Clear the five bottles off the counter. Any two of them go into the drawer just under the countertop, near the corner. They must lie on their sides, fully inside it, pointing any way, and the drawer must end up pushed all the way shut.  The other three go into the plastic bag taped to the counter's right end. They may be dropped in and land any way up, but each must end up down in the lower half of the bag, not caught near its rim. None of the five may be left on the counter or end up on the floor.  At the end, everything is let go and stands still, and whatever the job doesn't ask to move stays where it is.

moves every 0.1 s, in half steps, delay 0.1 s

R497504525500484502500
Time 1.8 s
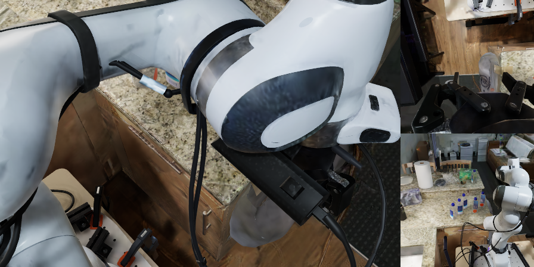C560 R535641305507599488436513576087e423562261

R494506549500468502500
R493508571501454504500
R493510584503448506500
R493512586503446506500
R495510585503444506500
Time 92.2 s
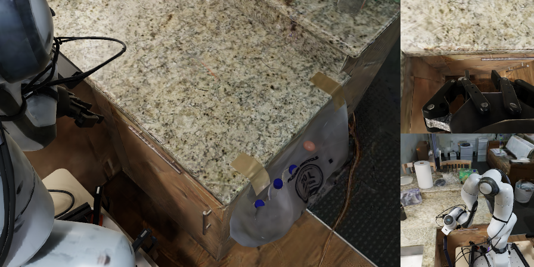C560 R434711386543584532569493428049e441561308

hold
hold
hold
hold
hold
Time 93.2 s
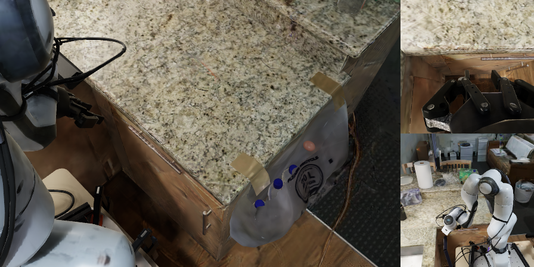C560 R434711386543584532569492428049e441561308

done
